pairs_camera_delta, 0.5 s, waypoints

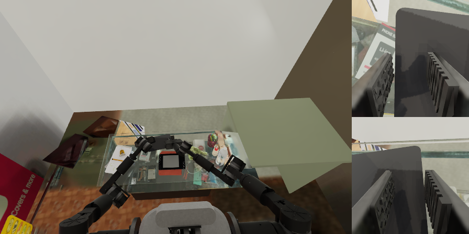R -46 188 1432, -29 -23 93, 96 -8 28, 26. L -229 215 1412, 5 21 98, 95 -30 2, 28. Camera 1268, -2 -64 -77

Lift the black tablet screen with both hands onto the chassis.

R: position x=+5 y=+11 z=-14 rotation rx=+0.0 ry=+0.7 rz=+0.8 grip=-2 | L: position x=+5 y=+9 z=-11 rotation rx=+0.0 ry=+0.4 rz=+0.4 grip=-1
